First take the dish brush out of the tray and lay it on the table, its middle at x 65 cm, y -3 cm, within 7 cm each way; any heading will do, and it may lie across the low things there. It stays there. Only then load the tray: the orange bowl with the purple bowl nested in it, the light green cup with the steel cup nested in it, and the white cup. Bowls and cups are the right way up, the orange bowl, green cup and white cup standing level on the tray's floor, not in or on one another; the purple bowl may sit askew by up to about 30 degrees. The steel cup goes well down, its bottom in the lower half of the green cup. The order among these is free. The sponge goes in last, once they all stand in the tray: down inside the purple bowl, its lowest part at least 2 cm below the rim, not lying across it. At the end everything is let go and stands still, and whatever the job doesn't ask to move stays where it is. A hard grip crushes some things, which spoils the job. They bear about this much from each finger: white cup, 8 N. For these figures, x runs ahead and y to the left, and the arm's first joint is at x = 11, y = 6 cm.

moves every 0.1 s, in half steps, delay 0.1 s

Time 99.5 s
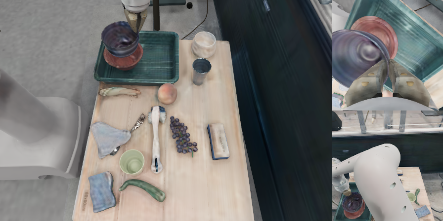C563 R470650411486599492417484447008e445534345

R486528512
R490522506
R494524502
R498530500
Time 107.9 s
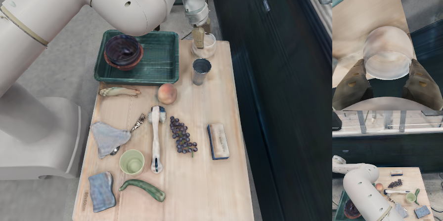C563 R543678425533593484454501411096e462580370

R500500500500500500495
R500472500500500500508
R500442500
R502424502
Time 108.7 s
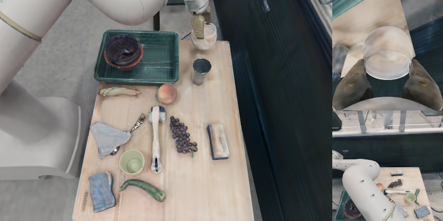C563 R539661424532593483454500411096e460569367

R435414482e469404457
R464442489
R492474496
hold
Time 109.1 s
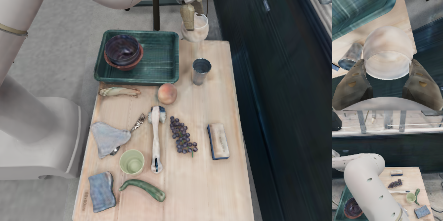C563 R529649421533593484454500411096e456555360

hold
hold
R492502502500502500500e500500502
R476506501500510502500e496494502
R454510500502516502500e492486500
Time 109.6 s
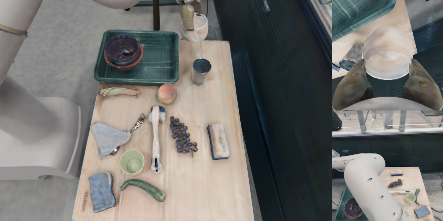C563 R528649421532593483452501412096e455554359

R434512498502522502500e488476498
R418512493502528502500e486472496
R410510487502530502500e484468497
R407510481500532502500e482466497
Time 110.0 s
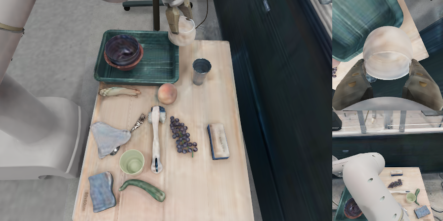C563 R514653419527594479436501423096e454550359

R411508477498532500500e482468499
R419506473496530498500e484472499
R431504472496526496500e486474496
R447502478498518498500e488480496
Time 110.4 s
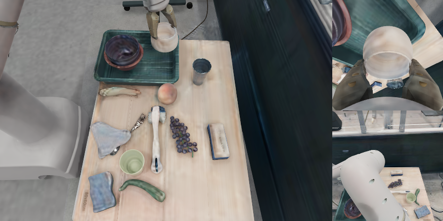C563 R495655412521593471418500443096e450544358

R468500489498510498500e492488498
R488496498e496494500
R496498502
hold
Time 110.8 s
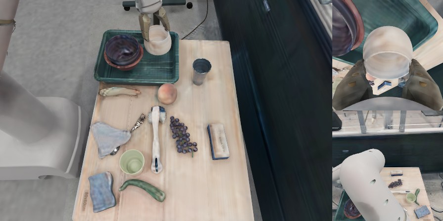C563 R491655411520593469416500447096e449542358

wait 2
R498510502
R498524502
R498532502
R498536500
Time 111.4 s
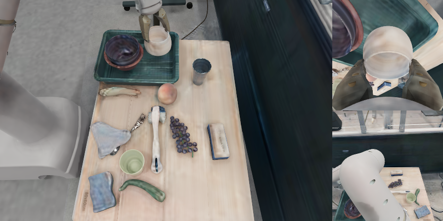C563 R491658411521593469416501446096e450543359

R500536500
R500536498e503508518
R500530498e501504518
R498528498
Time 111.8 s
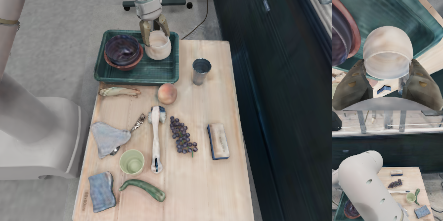C563 R491663411521593469416501446096e451546361

R498532500
R500536498
R500536498
R500534498
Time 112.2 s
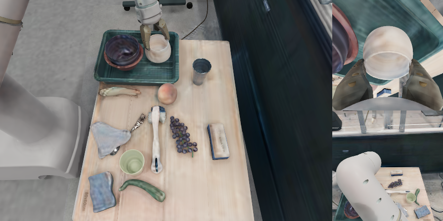C563 R491669411521593469416501446096e452548363

R500534496
R500530496
R500524498
R500522498
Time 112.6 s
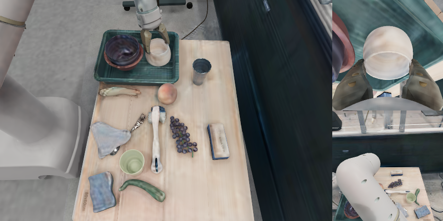C563 R491674411521593469416501446096e453550364

R500514498500500502519
R500508498500500502519
R502504500500500500512
hold
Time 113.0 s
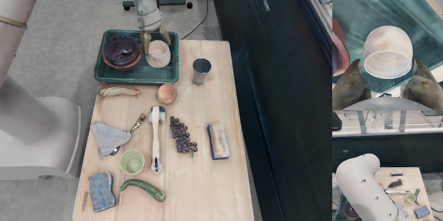C563 R490676411520593469416500446113e453552365

hold
hold
hold
R500468500
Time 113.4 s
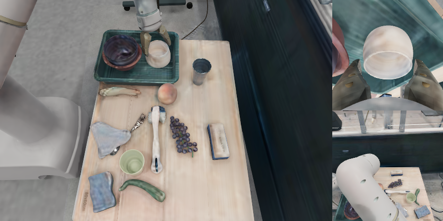C563 R491676411520593469416500446113e453551364

R500438500
R502416502
R500416502
R500438494502500500508
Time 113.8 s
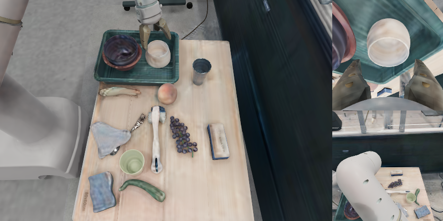C563 R490666411520593468416500446113e451546362

R500462488502500500508
R500482486500500500505
R498492494
R496496498
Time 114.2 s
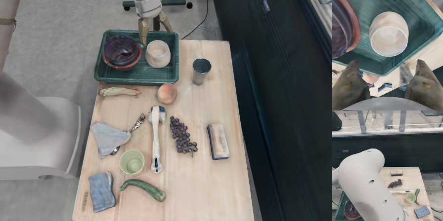C563 R491659409520593469415501447121e449542359

R498496500
R498496500
hold
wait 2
R504500488e500498490
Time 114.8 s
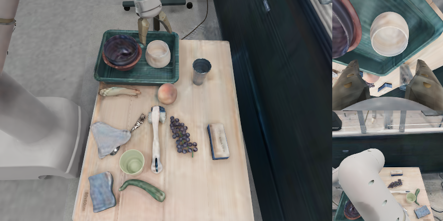C563 R490659409520593469416500446121e449542358

R511504456502502504500e501494464
R523506411504506508500e502490426
R530508363508512510500e498486390
R528510325510516512500e487480360
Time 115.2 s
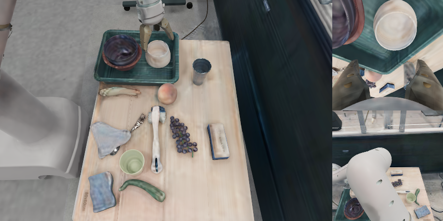C563 R493660395514595472415498448121e448540345

R521508293512518514500e473478339
R507508274514520512500e456476327
R490506262516524509500e436474322
R468506261518524507500e416474325
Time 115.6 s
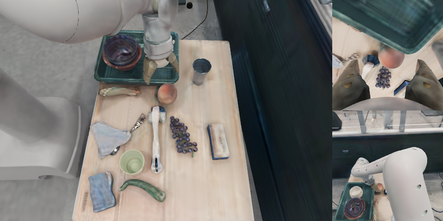C563 R494663354503598481410494457121e440536315

R450504269518524505500e401474335
R435502284518524501500e389476354
R428502310516524499500e386478376
R425500334514522498500e391482398
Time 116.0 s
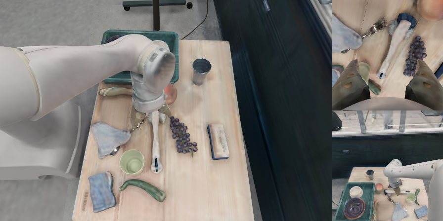C563 R482664313499600494405497469121e422532287

R432500370512518498500e403486423
R445498404508514498500e424488446
R466500443504510498500e453494470
R485500476e480496487
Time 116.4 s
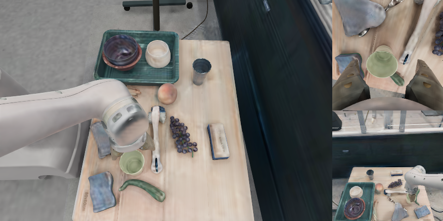C563 R472664293500600500402500478121e408529275

R498500496
hold
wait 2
R500506490
R497514482
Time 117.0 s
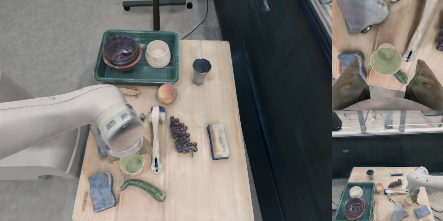C563 R471664292500600500402500479121e406529273

R495518476
R496524486500500500494
R498530494500500500494
R496536498500500502487
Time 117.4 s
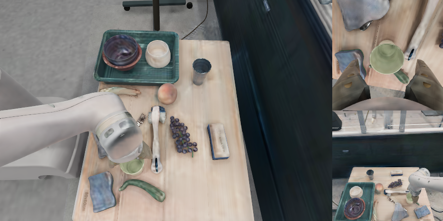C563 R471667290501600501402501478118e407530272

R496536496500500502489
R498536498500500502494
R498534500
R498524500
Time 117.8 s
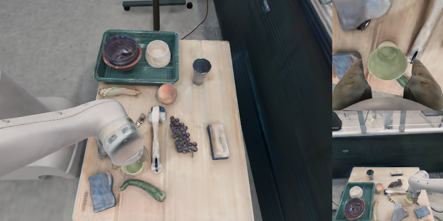C563 R471674290500600501402501478106e410534272

R498518500
R498518498
R498514500500502500494
R498508500500502500494
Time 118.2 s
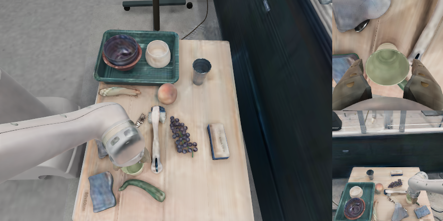C563 R471676290500600501402501478105e412535272

R498504498500500500487
R498504498500500500487
R498504498500500502487
R498502498500500502487
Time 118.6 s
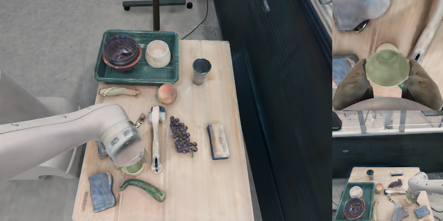C563 R471676290501600501402501478092e412535272

R498502498500500500487
R498502498500500500487
R498502498500500500494
R498502498500500500494
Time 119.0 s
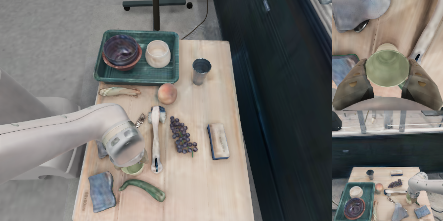C563 R471676290501600501402501478090e411535272

R498464498500500500494
R498426498500500500504
R511410524
R520416549
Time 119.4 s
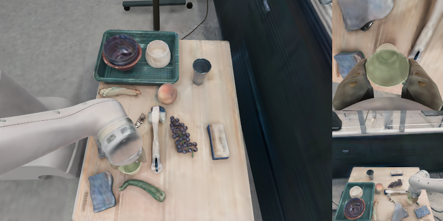C563 R470669290499600501402499479090e408532272

R520422569
R522424571
R522424571
R522424571
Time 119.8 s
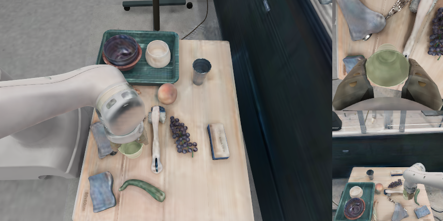C563 R472655301499600501402499479090e404525277

R515452546
R509480520
R502494504
R502494504
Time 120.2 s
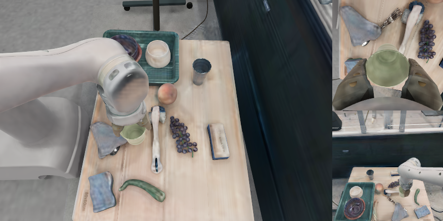C563 R474648308500600501402500478090e404522280

R502494504
R502494504
R502496504
hold
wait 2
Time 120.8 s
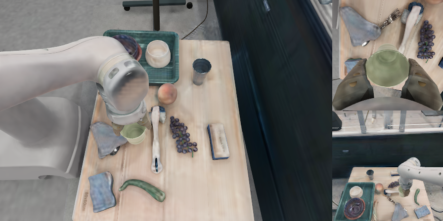C563 R474647309500600501402501478090e406523281

hold
R509502518e514502508
R532504567500494500500e549508530
R558510632500488500500e590518561
R568520694500484502500e623526596
R560524736500480502500e632532626
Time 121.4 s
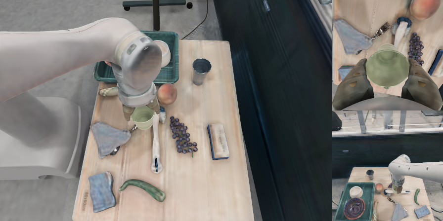C563 R484648331501600501403501475090e417525292

R540526753500478502500e623532644
R516526740498480502500e601530647
R498524696498484500500e574526628
R492518628498488500500e543518587
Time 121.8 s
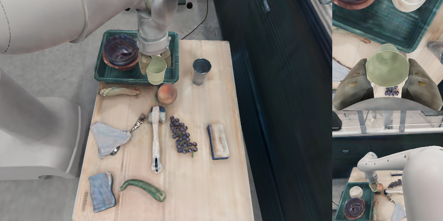C563 R489651371500600501406501465090e435529312

R496510552500494500500e519508539
R500506508
R502506496
R500504496
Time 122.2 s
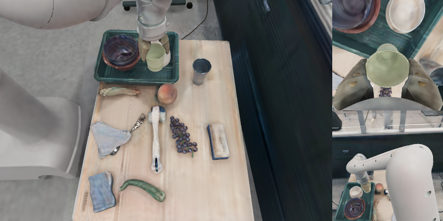C563 R489652383500600501408501462090e440531321

R500504496
R500504498
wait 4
R500510506
R502520512
R503526518
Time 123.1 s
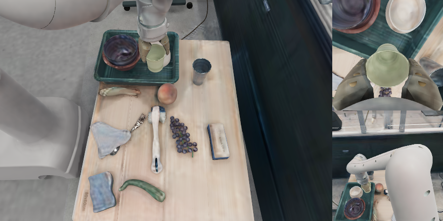C563 R489654384500600501408501462090e440532322

R503520516
R502520510
R502524502
R502530500
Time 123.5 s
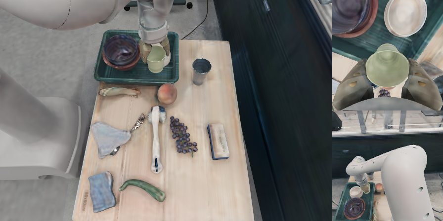C563 R489658385500600501408501461090e443534325

R500532500
R498532500
R498526500
R500526498
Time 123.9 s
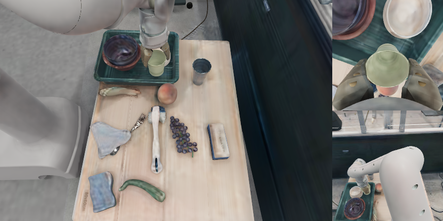C563 R489664386500600501408501462090e445537326

R500528500
R498532500
R498532500
R498532498
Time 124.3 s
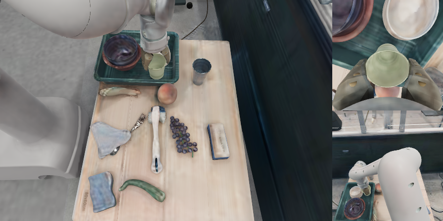C563 R489671386500600501408501462090e447540327

R500526498
R500520500
R500516502
R500510502498500500518
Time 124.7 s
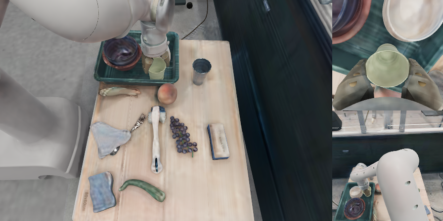C563 R489675385500600501408501462090e449542328

R500504500498500500518
R500500500500502500512
hold
hold
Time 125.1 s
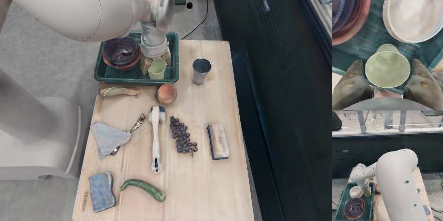C563 R489676385500600501408500461106e449542329

hold
hold
R504464500
R506428500
R534414501
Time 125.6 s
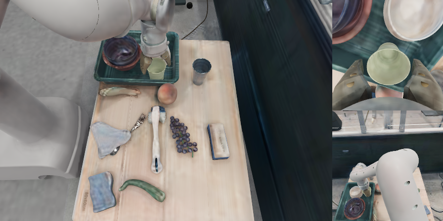C563 R489670385499600500407500462106e448540328

R554420498
R562426494500500500509
R562428492500500500509
R538456497502500498506
